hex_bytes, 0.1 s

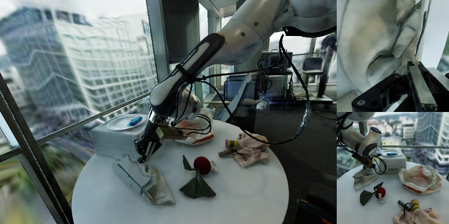R -153 359 465, -51 84 -19, -60 -50 -62, 9. Camera 489, -4 34 94, 99 12 0

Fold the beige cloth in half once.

80279A8027B57F980FFFE
